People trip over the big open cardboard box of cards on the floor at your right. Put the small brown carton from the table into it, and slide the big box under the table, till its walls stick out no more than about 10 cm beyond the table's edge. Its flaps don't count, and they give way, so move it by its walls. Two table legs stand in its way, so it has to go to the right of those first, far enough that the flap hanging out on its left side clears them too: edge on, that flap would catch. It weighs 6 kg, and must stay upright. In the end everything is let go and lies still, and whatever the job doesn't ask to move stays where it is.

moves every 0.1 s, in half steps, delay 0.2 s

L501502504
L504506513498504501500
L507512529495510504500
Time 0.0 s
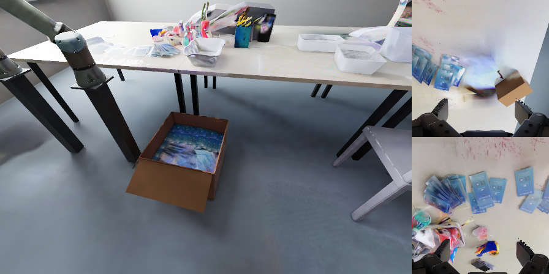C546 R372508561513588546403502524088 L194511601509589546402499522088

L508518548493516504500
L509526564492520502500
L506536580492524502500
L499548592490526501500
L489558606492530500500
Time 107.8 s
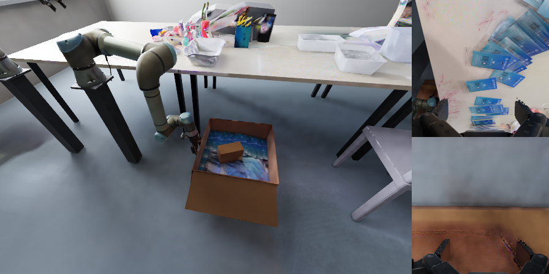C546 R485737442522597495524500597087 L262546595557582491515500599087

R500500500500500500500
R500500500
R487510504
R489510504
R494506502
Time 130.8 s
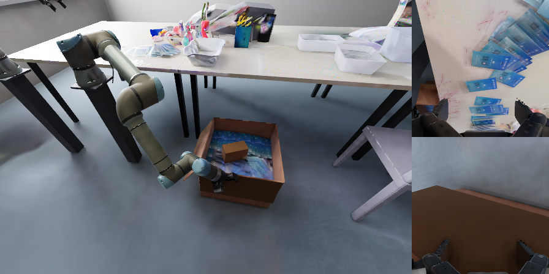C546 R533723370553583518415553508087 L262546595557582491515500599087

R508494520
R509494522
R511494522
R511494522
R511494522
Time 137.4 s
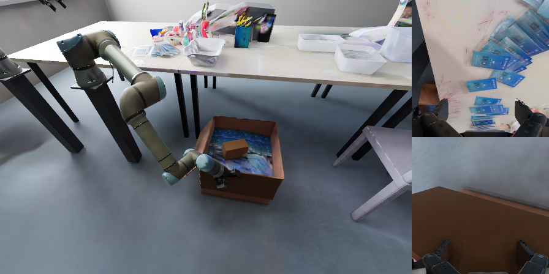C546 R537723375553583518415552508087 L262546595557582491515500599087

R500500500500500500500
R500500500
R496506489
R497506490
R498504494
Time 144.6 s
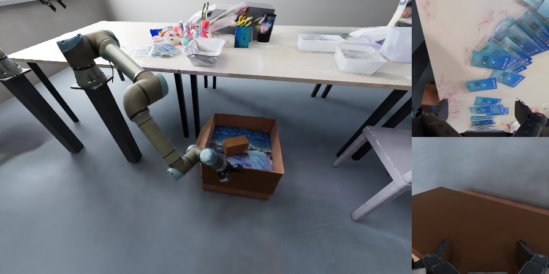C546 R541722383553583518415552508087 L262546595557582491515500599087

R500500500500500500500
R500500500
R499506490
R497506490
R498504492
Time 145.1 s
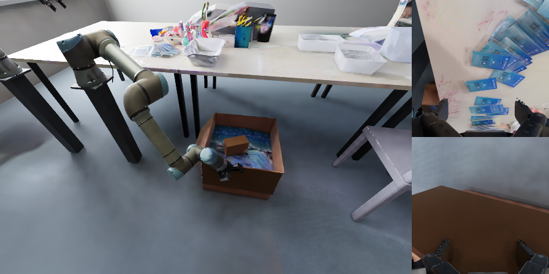C546 R542722384553583518415552508087 L262546595557582491515500599087

R499500496
R501498496
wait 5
R504512499
R510522497500498500500
R511524496
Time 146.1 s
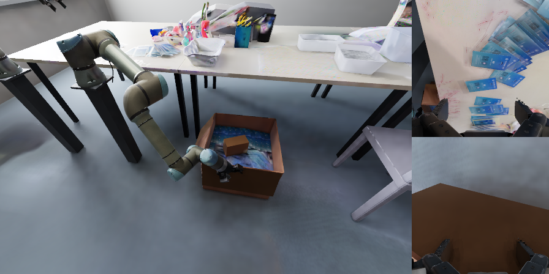C546 R542723383553583518415552508087 L262546595557582491515500599087

R508512506
R504502513
R503496516
R507490508
R507490510
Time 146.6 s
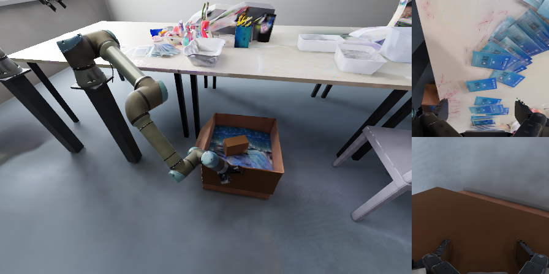C546 R543726383552583519415552508087 L262546595557582491515500599087

R508490512
R509490514
R509490516
R510492518
R511490522
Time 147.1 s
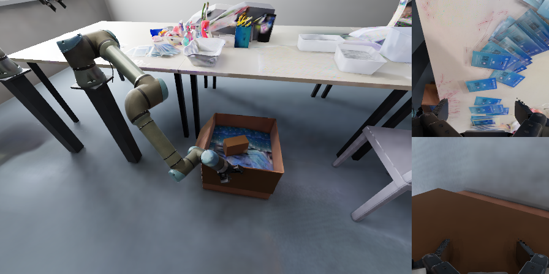C546 R542725383552583518415552508087 L262546595557582491515500599087

R511492522
R510492524
R509492522
R510492524
R511492524
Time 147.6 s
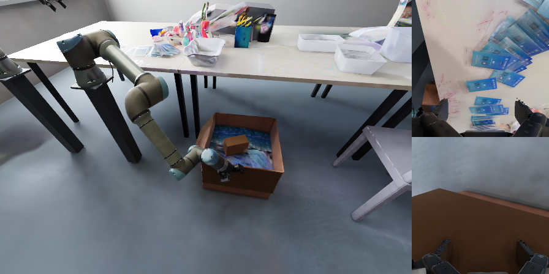C546 R543724385553583518415552508087 L262546595557582491515500599087

R511492524
R510492524
R510494524
R510494524
R510494524
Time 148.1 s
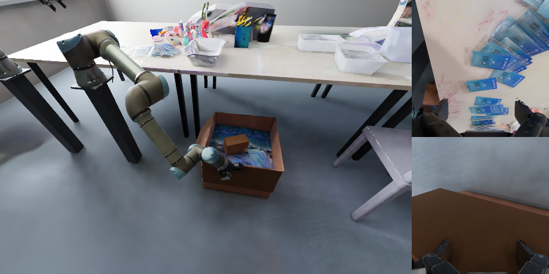C546 R543724386553583518415552508087 L262546595557582491515500599087

R510492524
R510492524
R510494524
R510494524
R510494524
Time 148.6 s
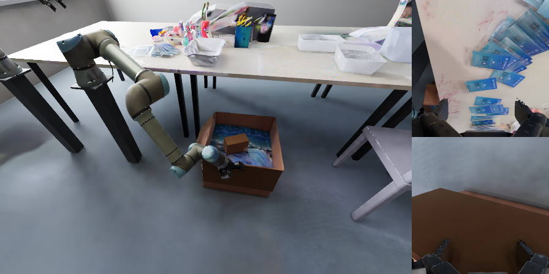C546 R544723388553583518415552508087 L262546595557582491515500599087

R510492524
R510492524
R509492522
R508494520
R510494520
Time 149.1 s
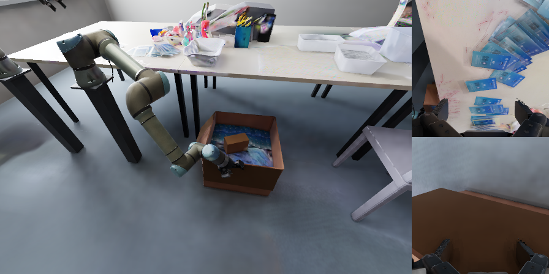C546 R544722390552583518415552508087 L262546595557582491515500599087

R510494520
R509494522
R509494522
R509494522
R508494520
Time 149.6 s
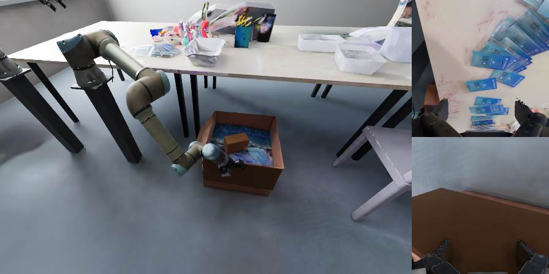C546 R544722391553583518415552508087 L262546595557582491515500599087

R507492517
R507490510
R507490508
R507492508
R507492508
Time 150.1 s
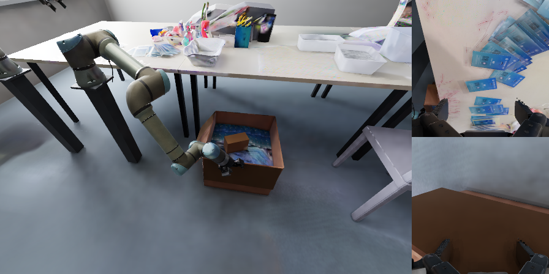C546 R544721391552583518415552508087 L262546595557582491515500599087

R507494508
R507494508
R507494508
R507494508
R507494508
R507494508
R507494508
R507494508
R507494508
R507494508
R510504505499496498500
R515516500
R515526495
R509530495502498499500
R506516505
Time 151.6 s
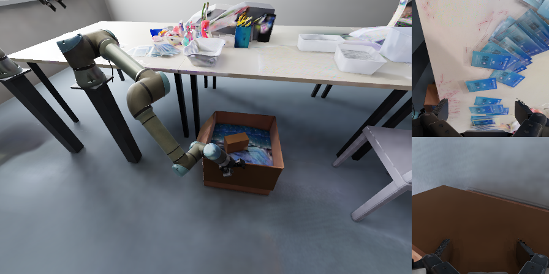C546 R546722391553583518415553506087 L262546595557582491515500599087

R504506511
R503498516
R505494517
R506494519
R506494521
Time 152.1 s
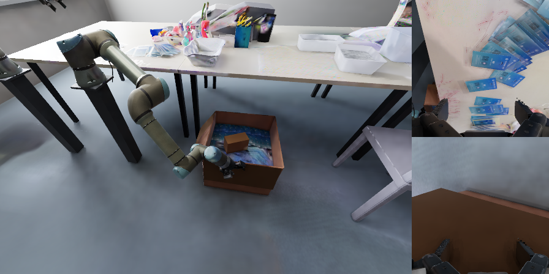C546 R547725390553583519415553507088 L262546595557582491515500599087

R510494524
R510492526
R510492526
R508494527
R510494526
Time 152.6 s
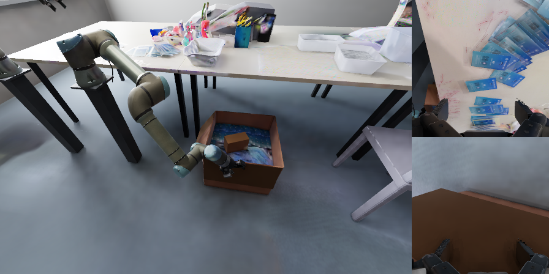C546 R547724392553583518415552507087 L262546595557582491515500599087

R510494526
R510494526
R508492527
R508492527
R510492526
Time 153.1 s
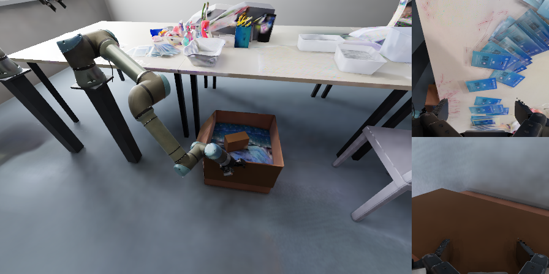C546 R547724393553583518415553507087 L262546595557582491515500599087

R510494524
R510494524
R510492526
R511492528
R500500500500500500500
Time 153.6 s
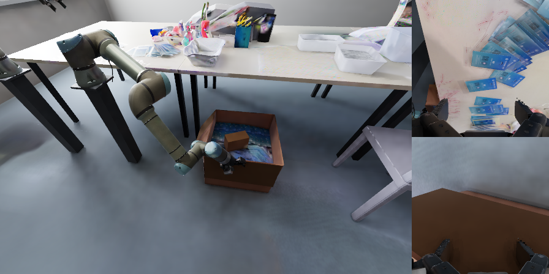C546 R548723395553583518415553507087 L262546595557582491515500599087

R500500500
hold
R503496497
R500500500
hold
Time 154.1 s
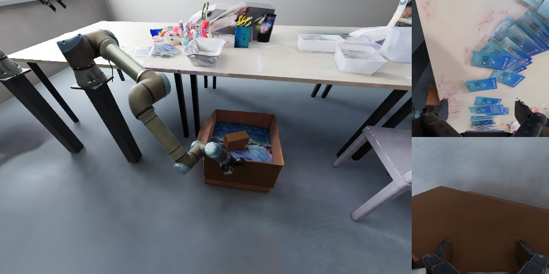C546 R547723395553583518415552507087 L262546595557582491515500599087

hold
R500512500
R501524498
R501528498
R501516502
R500504508
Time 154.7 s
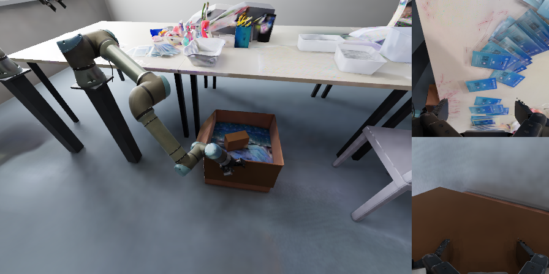C546 R547726395553583519415553507087 L262546595557582491515500599087

R501498510
R505490509
R506490513
R507490515
R509492516
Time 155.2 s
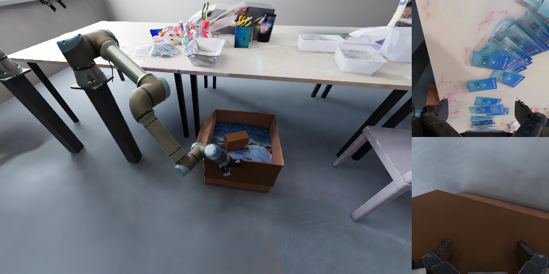C546 R547727395553583518415552508087 L262546595557582491515500599087

R510492518
R508492520
R509492522
R509492522
R509492522
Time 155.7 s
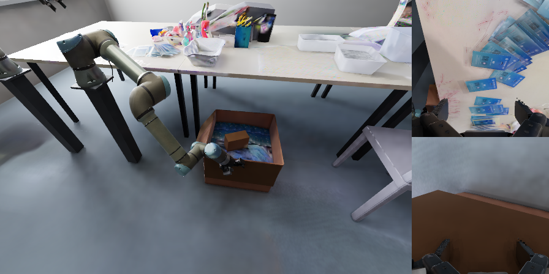C546 R547727396553583518415552508087 L262546595557582491515500599087

R500500500500500500500
R500500500
R499508490
R495506491
R498504492
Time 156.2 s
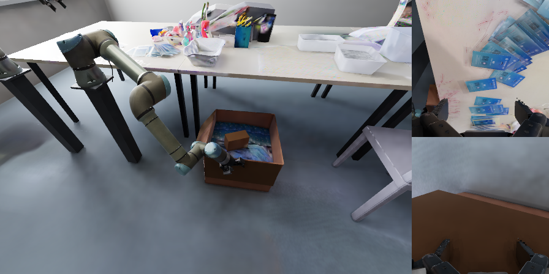C546 R547726396553583518415552508087 L262546595557582491515500599087

hold
R503494497
hold
hold
R503494497
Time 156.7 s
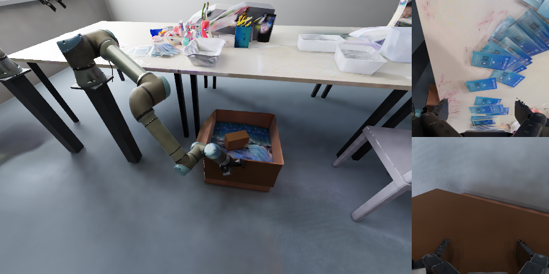C546 R546728396553583518415552508087 L262546595557582491515500599087

R504494501500498500500
R504494507502496499500
R504496511
R502498512
R501498510
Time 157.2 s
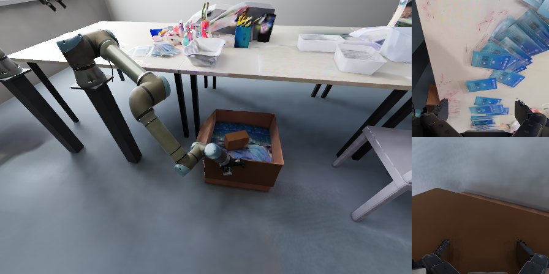C546 R547727396553583519415552507087 L262546595557582491515500599087

R502496512
R502496514
R503496516
R503498518
R504498520
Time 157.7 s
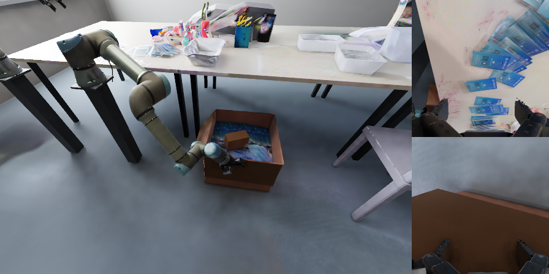C546 R547726397553583519415552507087 L262546595557582491515500599087

R505498522
R506498525
R506498525
R506498525
R506498525
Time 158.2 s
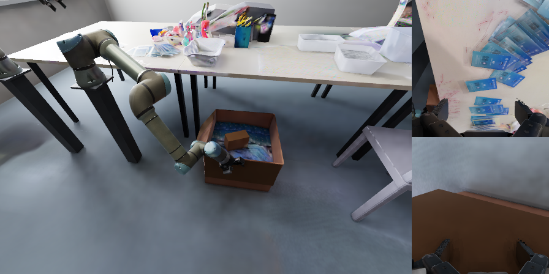C546 R547725397553583518415552508087 L262546595557582491515500599087

R506498527
R504498528
R504498528
R504500526
R504500526
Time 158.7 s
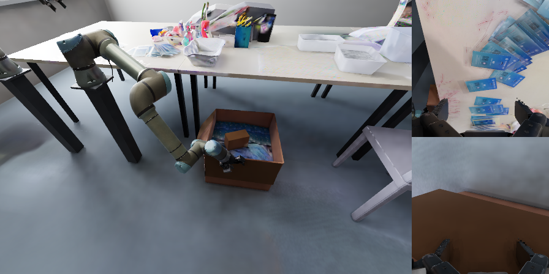C546 R547724399553583518415552507087 L262546595557582491515500599087

R504500528
R504500528
R504500528
R504498528
R504498526
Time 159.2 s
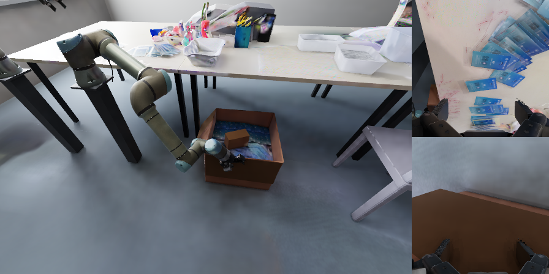C546 R548724400553583518415552507088 L262546595557582491515500599087

R504500526
R500500500500500500500
R500500500
R498504488
R495510491
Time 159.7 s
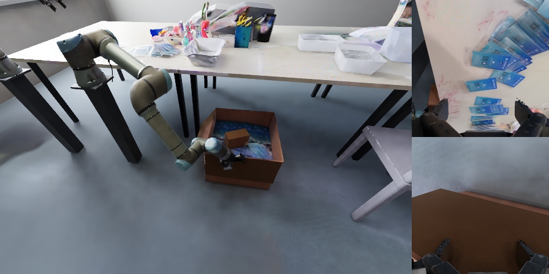C546 R548722401553583518415553507087 L262546595557582491515500599087

R494510495
R497508503
R495506504
R497506503
R497506503
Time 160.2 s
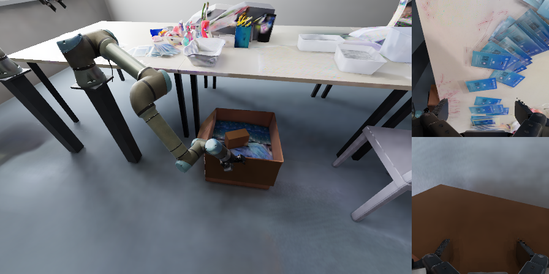C546 R548723400553583518415553507087 L262546595557582491515500599087

hold
R497504503
R497502503
R498514501
R503522495
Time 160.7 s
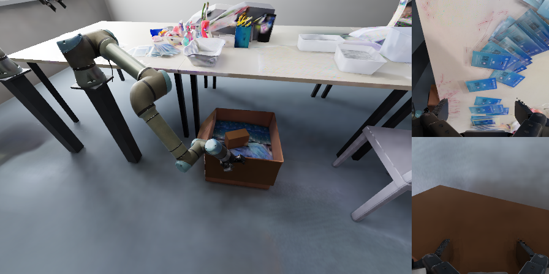C546 R548724400553583518415552508087 L262546595557582491515500599087

R503532495
R499534496500498500500
R498530499
R499518504
R499506511
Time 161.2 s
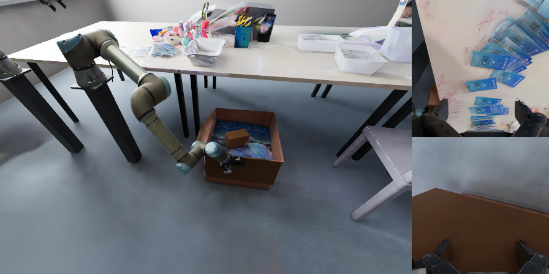C546 R548730399553583519415553507087 L262546595557582491515500599087

R501498510
R503494510
R506490506
R505492509
R506492513
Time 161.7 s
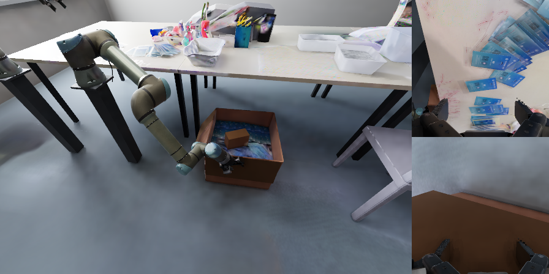C546 R547731401553583519415552507087 L262546595557582491515500599087

R507492515
R507492517
R508492519
R508492520
R509492522
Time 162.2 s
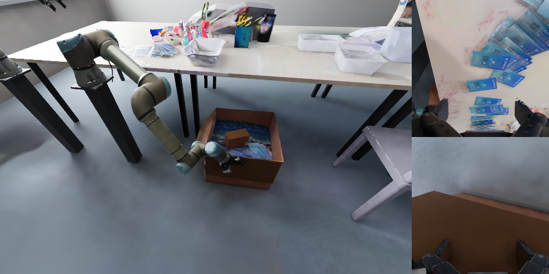C546 R547730401553583518415552508087 L262546595557582491515500599087

R509494522
R507494523
R507494523
R508494525
R507494523
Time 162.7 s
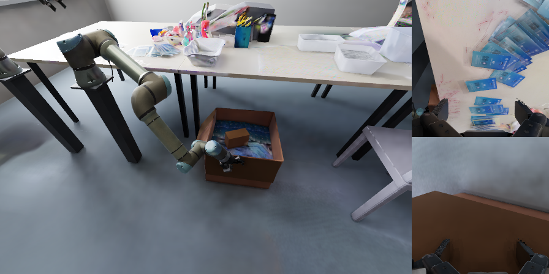C546 R548729402553583518415552507087 L262546595557582491515500599087

R508494525
R508494525
R508494525
R508494525
R507494523
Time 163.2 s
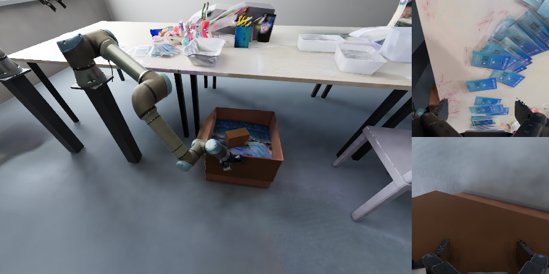C546 R548728404553583518415552507088 L262546595557582491515500599087

R507494523
R507494523
R508494525
R500500500500500500500
R500500500
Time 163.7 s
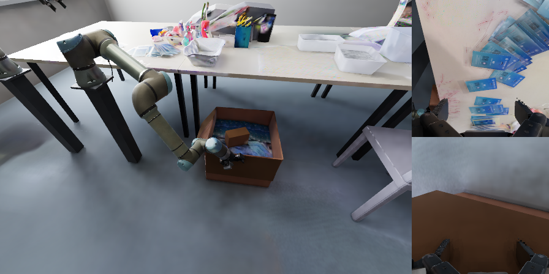C546 R548727405553583518415552507087 L262546595557582491515500599087

R499504490
R500502494
R500500494
hold
hold
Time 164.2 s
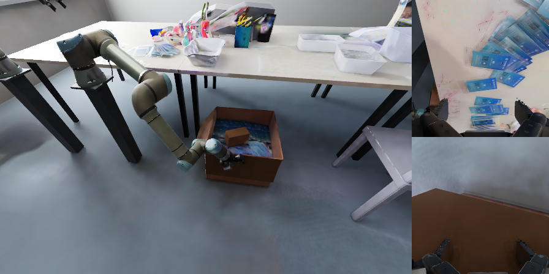C546 R548728404553583518415552507087 L262546595557582491515500599087

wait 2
R503496503502498499500
R502496508
R503496510
R503496510
R503496510
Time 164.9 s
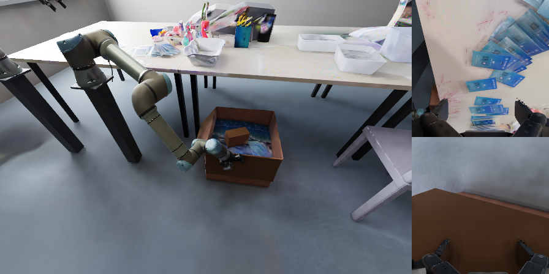C546 R548728405553583519415552507087 L262546595557582491515500599087

R503496510
R504496511
R504494513
R505494517
R504496520
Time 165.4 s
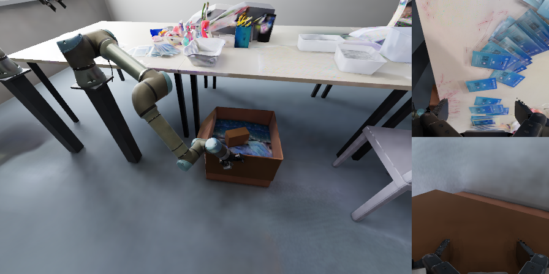C546 R548727406553583518415552508087 L262546595557582491515500599087

R505496522
R505496524
R505496524
R505496524
R506496525
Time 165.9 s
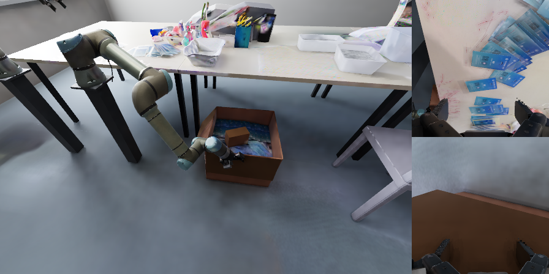C546 R548726406553583518415552508088 L262546595557582491515500599087

R506498525
R506498525
R506498525
R506498525
R500500500500500500500
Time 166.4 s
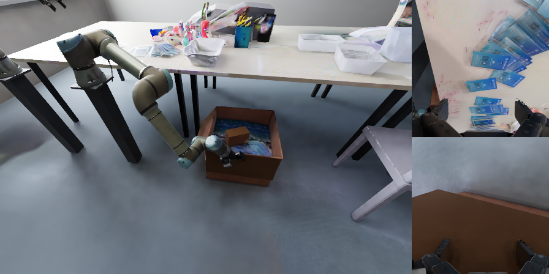C546 R549725408553583518415552508088 L262546595557582491515500599087

R500500500
R499504490
R500504494
R497506497
R497506503
